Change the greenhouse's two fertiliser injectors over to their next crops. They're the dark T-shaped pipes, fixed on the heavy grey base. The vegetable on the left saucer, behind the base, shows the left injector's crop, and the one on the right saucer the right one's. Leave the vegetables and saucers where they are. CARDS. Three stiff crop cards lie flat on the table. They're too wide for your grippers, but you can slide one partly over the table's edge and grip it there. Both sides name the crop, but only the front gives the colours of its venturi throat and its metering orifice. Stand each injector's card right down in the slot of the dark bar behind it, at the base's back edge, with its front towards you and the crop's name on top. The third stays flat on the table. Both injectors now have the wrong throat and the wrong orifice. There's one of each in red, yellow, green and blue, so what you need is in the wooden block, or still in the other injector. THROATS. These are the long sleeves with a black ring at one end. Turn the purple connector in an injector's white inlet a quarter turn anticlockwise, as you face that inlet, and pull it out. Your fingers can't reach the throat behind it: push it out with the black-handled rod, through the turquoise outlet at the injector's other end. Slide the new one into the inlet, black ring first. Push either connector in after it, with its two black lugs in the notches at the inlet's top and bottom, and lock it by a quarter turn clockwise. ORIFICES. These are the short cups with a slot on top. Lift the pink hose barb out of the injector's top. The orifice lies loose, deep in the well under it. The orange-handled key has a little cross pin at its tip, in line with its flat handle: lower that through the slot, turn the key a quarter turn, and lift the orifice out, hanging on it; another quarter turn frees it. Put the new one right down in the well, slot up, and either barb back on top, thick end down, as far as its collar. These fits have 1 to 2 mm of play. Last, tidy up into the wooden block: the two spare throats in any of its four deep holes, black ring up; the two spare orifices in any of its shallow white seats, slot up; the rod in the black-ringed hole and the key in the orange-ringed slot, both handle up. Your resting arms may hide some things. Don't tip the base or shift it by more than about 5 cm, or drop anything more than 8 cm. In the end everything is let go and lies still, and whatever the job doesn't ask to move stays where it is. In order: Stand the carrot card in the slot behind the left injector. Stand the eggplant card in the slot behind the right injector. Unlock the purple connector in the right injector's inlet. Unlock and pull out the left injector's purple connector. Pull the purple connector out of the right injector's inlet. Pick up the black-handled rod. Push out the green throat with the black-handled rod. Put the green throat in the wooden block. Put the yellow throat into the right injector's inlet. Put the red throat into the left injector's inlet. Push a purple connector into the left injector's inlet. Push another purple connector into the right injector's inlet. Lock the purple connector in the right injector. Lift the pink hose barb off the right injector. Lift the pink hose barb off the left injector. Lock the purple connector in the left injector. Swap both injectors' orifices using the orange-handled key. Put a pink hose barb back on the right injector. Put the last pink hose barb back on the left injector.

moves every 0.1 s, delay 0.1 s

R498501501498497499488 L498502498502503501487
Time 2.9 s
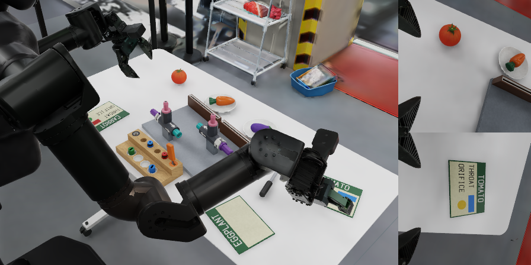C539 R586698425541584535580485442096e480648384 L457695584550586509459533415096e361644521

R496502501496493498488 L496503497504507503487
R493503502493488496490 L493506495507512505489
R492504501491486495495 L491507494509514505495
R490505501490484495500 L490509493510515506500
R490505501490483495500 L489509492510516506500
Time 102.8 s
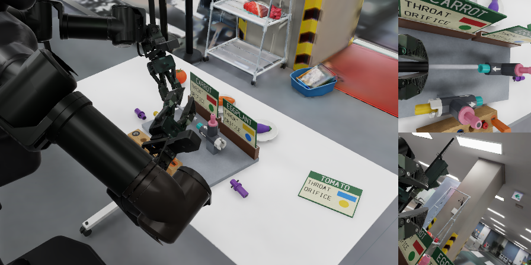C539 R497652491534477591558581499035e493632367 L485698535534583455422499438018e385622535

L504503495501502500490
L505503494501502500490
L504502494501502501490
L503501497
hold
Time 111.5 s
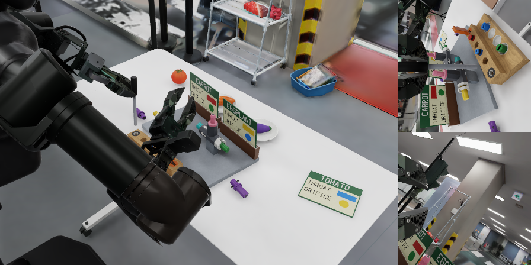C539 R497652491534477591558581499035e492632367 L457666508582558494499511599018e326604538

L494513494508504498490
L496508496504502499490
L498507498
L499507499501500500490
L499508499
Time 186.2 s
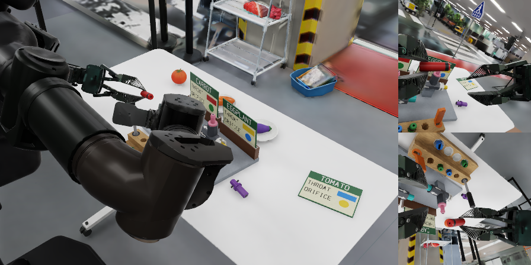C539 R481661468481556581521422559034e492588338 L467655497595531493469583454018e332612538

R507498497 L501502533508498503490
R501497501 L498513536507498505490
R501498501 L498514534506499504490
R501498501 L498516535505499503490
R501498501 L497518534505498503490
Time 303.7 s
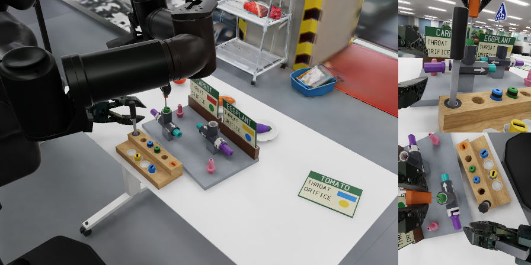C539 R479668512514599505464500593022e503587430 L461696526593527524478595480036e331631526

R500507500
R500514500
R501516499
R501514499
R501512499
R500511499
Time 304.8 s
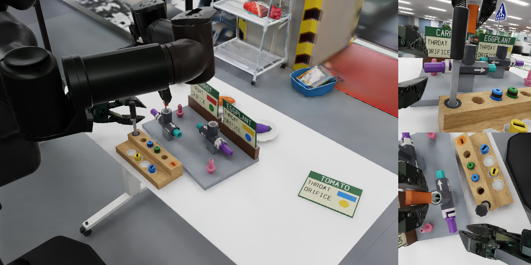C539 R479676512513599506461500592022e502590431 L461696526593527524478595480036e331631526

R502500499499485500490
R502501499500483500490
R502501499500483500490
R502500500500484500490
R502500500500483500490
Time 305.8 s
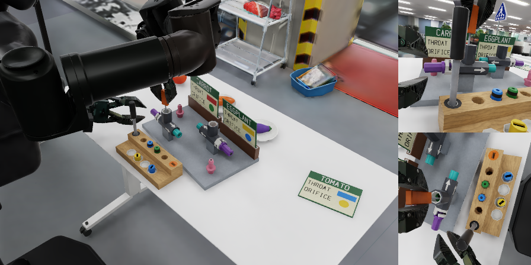C539 R478676512507599513414499551022e502585431 L461696526593527524478595480036e331631526

R502501500500483499490
R502500500500483499490
R502500500500483499490
R502500500500484499490
R502500500500484499490
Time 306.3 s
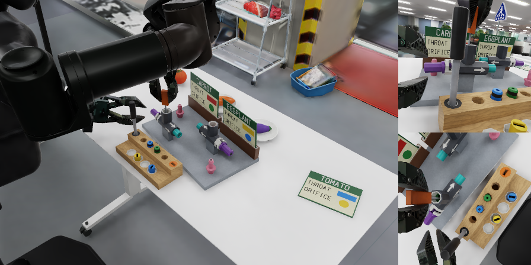C539 R478676512502599515402499521022e500583435 L461696526593527524478595480036e331631526

R502500500500488499490
R502499500500492499490
R502495500500496500490
R502491500
R501488501
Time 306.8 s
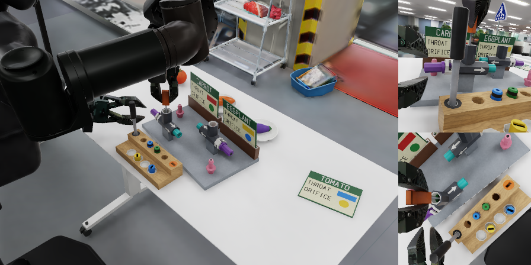C539 R479676512500599514400500505022e498582436 L461696526593527524478595480036e331631526

R500486501
R501483501
R501479501e500493499
R502486501
R501494502
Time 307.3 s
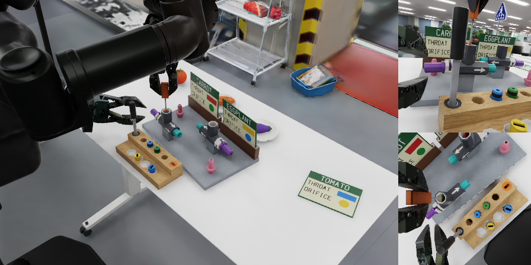C539 R478668512500599514400500505022e498579436 L461696526593527524478595480036e331631526

hold
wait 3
R502492499
R504486498500501500490
R518489494500505500490
R530497488500507500490
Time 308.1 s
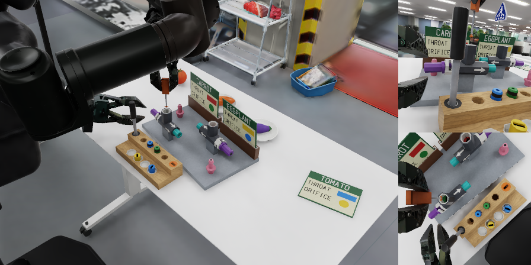C539 R480665511500599515400499506022e499577435 L461696526593527524478595480036e331631526

R532501486500507499490
R530501486500507499490
R531500485500508500490
R535500484500509500490
R535500484500509500490
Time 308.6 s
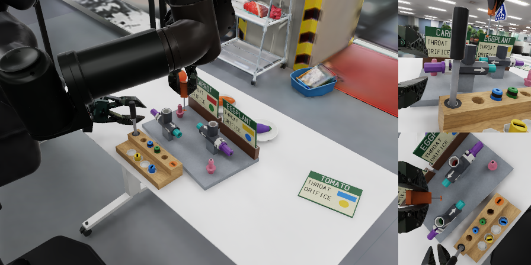C539 R497664504503599515402500521022e504577426 L461696526593527524478595480036e331631526

R533501484500508500490
R530501486500507500490
R521500490499505500490e502494493
R517501492499504500490e501494495
R516500494500503499490
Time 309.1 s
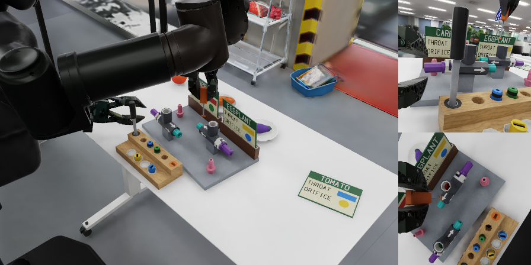C539 R509664498504599514405499531022e507576420 L461696526593527524478595480036e331631526

R515501493500503499490
R512501494500503500490
R509501496
R506504497
R503506498500501500490
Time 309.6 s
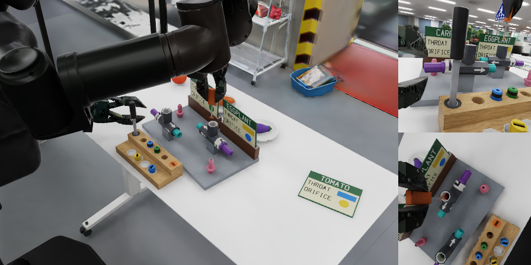C539 R515664496505599514406500534022e508576419 L461696526593527524478595480036e331631526

R502508498
R502508498
R501508498
R500505499
R500502500
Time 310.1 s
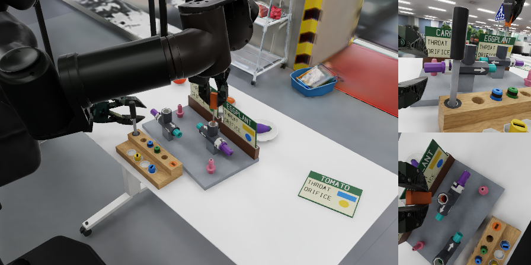C539 R516668495505599513406500535022e508578418 L461696526593527524478595480036e331631526

hold
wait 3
R499505500500499500490
R499509500500497500490
R499511500500496500490
R498510500500495500490
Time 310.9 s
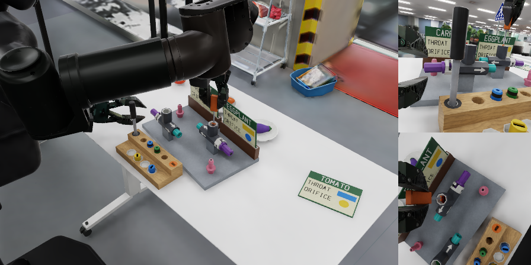C539 R516670496505599514406500533022e508579418 L461696526593527524478595480036e331631526

R498508500500497501490
R498506500
R500506500
R500506500
R499506500
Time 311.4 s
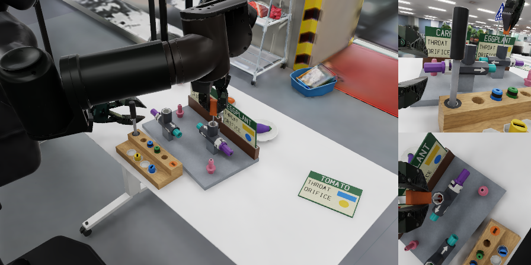C539 R516674496504599514405499530022e508581419 L461696526593527524478595480036e331631526

R499507501
R499507500e499499503
R499504500e499497503
hold
hold
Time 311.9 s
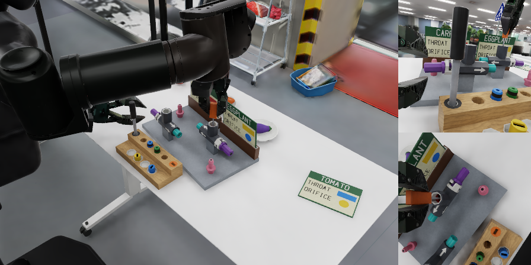C539 R516676496504599514405499530022e508581419 L461696526593527524478595480036e331631526

hold
R500500500499503500490
R500500500499507500490
R501500500500512499490
R501500499500516500490
R501501498500517501490
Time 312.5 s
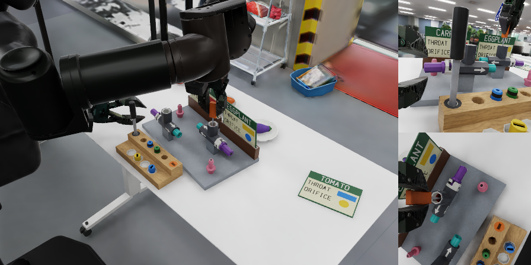C539 R516676496506599513409500542022e508581418 L461696526593527524478595480036e331631526

R501502498500518500490
R500502498500518500490
R500501498500518500490
R500501499500518500490
R500501499500517501490
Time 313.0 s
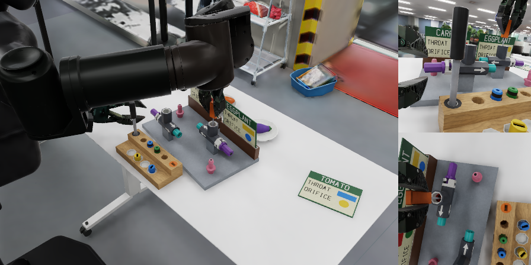C539 R516676496511599510431500572022e510583414 L461696526593527524478595480036e331631526

R500501498500517501490
R500500498500518500490
R499500499500517500490e501498497
R498500499500516501490e500498499
R500500499500512500490
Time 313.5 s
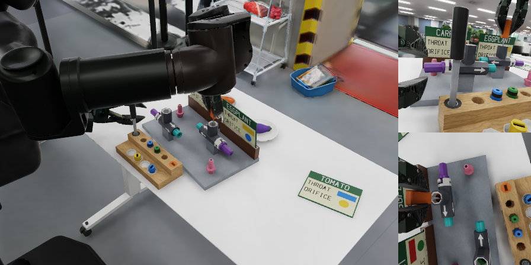C539 R516676496513599507455499589022e511583411 L461696526593527524478595480036e331631526

R500500499500509500490
R500496499499505500490
R499492499
R500488501
R500485501
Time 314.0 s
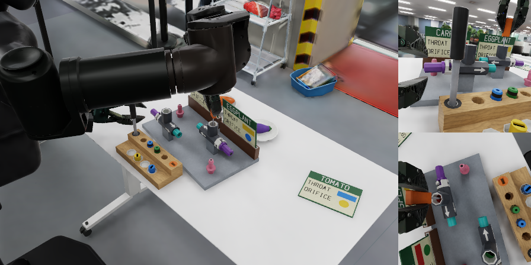C539 R516674495513599505465500594022e511582411 L461696526593527524478595480036e331631526

R501483500
R500482500
R500489500
R501496501
hold
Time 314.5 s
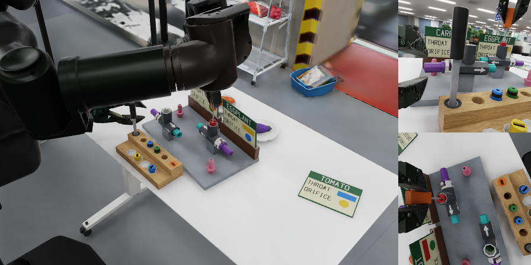C539 R516668495513599505464500593022e511580410 L461696526593527524478595480036e331631526

hold
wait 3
R500491500
R500484499
R491480498501501500490
R481482494501502500490
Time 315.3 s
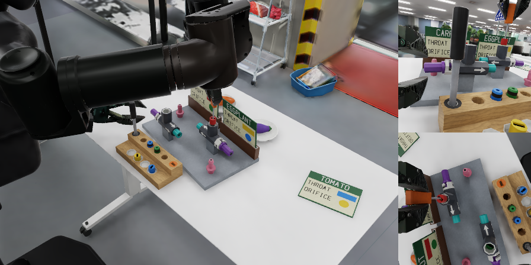C539 R515664495513599504465500594022e511579409 L461696526593527524478595480036e331631526

R472492491501502500490
R469501490
R474504491500501500490
R474506490
R470508488499502500490
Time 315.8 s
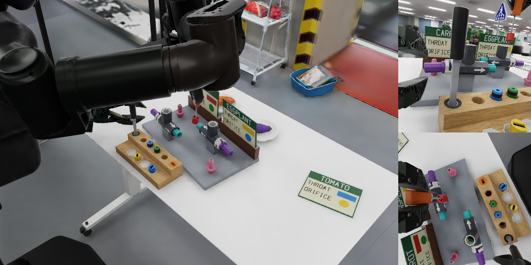C539 R502662491513599505469499595022e512577406 L461696526593527524478595480036e331631526

R473508490
R473508490500501500490
R469510489
R472509490499500500490e498498507
R472509491499501500490e498498510
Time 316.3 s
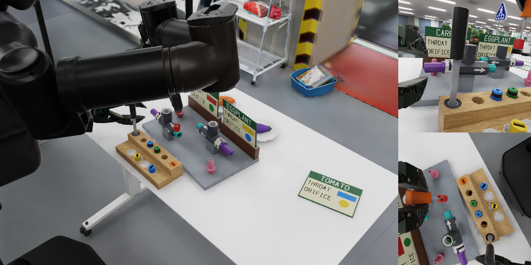C539 R488666486514599504472500596022e511578407 L461696526593527524478595480036e331631526

R470509490
R472509491500500500490
R473511491500501500490
R470513490500502500490
R472513490
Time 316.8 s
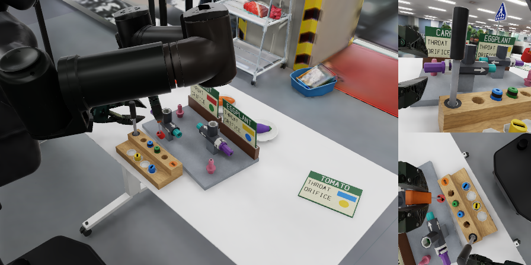C539 R475670481514599504476500597022e510580413 L461696526593527524478595480036e331631526

R475517492500500500490
R478521493500502500490
R479520491
R489519496
R497519499500500500490
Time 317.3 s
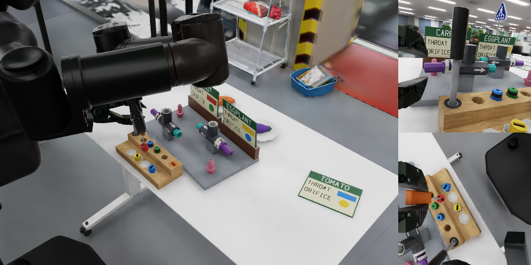C539 R463679478514599503478500597022e508586420 L461696526593527524478595480036e331631526

R502517499
R501513499
R501508500500501500490
R500507500
R500508500
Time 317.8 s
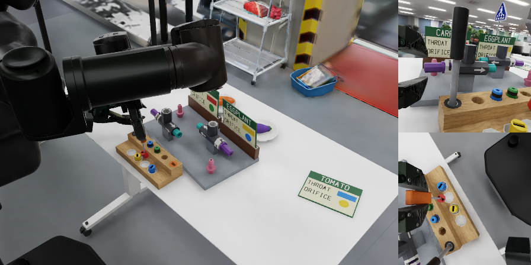C539 R464685478514599503479500598022e507589421 L461696526593527524478595480036e331631526

R499509499
R500508499
R500508499
R500506499
R500503499
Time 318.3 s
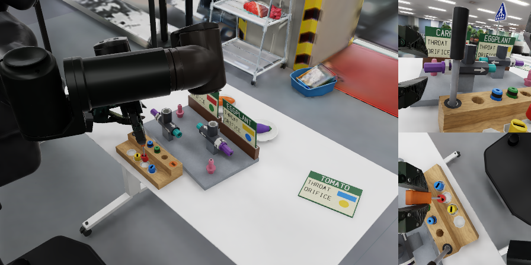C539 R464688477514599503479500598022e507591422 L461696526593527524478595480036e331631526

R500501500
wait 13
R499503500
R498506500
R499507499
R500507499
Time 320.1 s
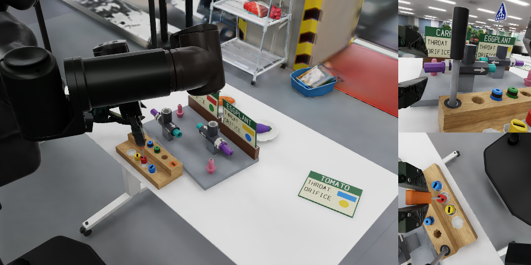C539 R463690477514599503479500598022e506592423 L461696526593527524478595480036e331631526

R501507500
R501507500
R501506500
R500507500
R500504500
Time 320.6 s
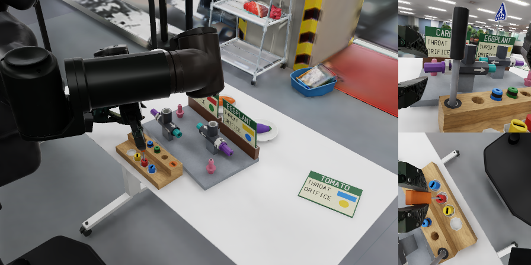C539 R463694477514599503479500598022e506594423 L461696526593527524478595480036e331631526

hold
R500501500500496500490
R500501500500493500490
R501501499499489500490
R501501499499485500490
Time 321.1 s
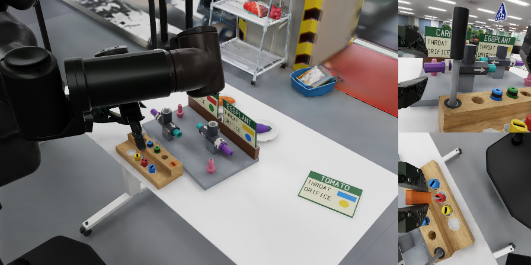C539 R463694478514599504472500596022e506592423 L461696526593527524478595480036e331631526

R502501499500484500490
R502501499500484500490
R502501499500483500490
R502501499500483500490
R502501499500484500490
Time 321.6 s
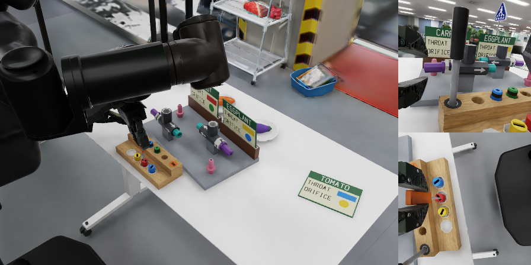C539 R463694478512599509444500583022e508586420 L461696526593527524478595480036e331631526

R502501499499484500490
R502501499499484500490
R502501499500484500490
R501501499500483500490
R501501499499483500490
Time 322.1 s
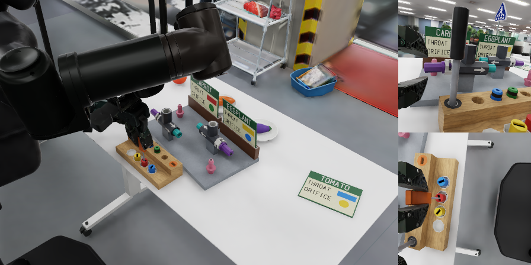C539 R463694478509599512421499561022e508581420 L461696526593527524478595480036e331631526

R501501499499484499490
R501501499500485499490
R502501498500488500490
R502501498499491500490
R502501499499496500490
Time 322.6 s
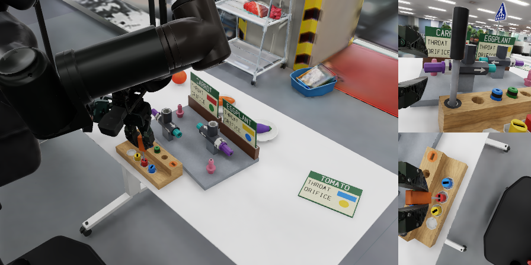C539 R463694478505599514408500539022e507576421 L461696526593527524478595480036e331631526

R501501499
R501501498
R501501498
R501501498
R502501498
R502501498
R501501498
R501501498
R501501498
R501501498
R501501498
R501501498
R501498499
R500495499500502499490
R500492500
R500489501
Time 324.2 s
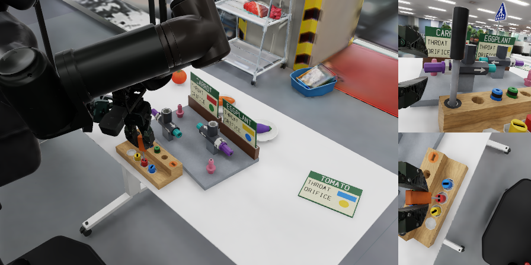C539 R463693478506599513407500538022e506575421 L461696526593527524478595480036e331631526

R502485501500499500490
R501482500500498500490
R502485501501492500490
R503489500501486500490
R505492500501483499490
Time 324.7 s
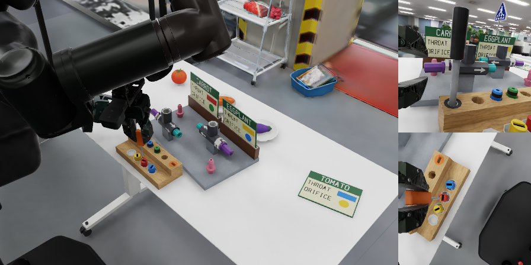C539 R462687477503599514403499526022e506570419 L461696526593527524478595480036e331631526

R506492500500482499490
R506493499500482499490
R506493500501482499490
R505494499501482499490
R506494500501482499490
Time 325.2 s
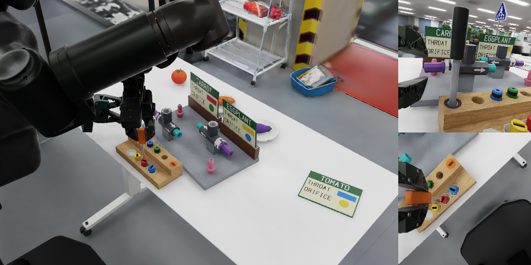C539 R464684475499599514400500495022e505565419 L461696526593527524478595480036e331631526

R505495499500482500490
R505495499500482499490
R506496499501482499490
R505497499501482500490
R505498497500482500490
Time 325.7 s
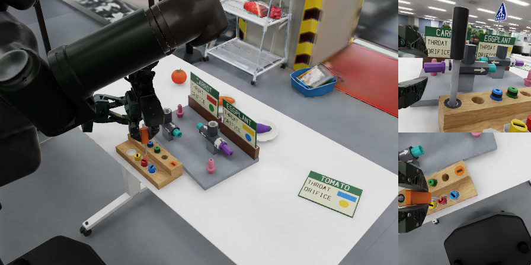C539 R466683474494599513408500461022e504563419 L461696526593527524478595480036e331631526

R505498497500482499490e498493497
R505498497501482499490
R506499496501482499490
R506500496500482499490
R505501496500482500490
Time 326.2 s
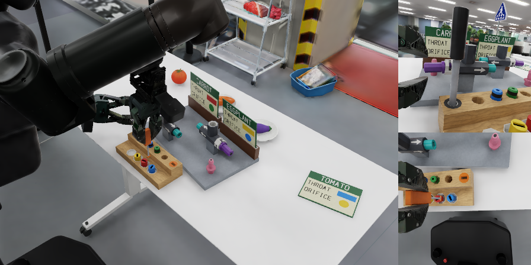C539 R468683472490599510429500430022e504561417 L461696526593527524478595480036e331631526

R504502498500482500490
R503503498500483499490
R502505499501483499490
R501507499500484500490
R501508499500491500490e497498505
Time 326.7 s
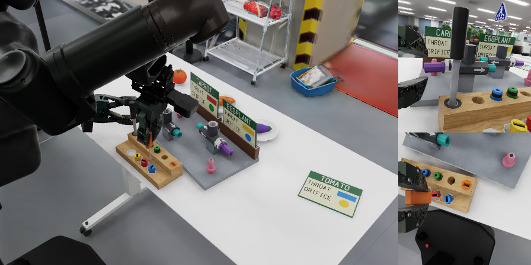C539 R468685471487599507455500411022e504560416 L461696526593527524478595480036e331631526

R502507500500497499490e497499506
R503506500
R502507502501499500490
R501507501500498500490
R501504500
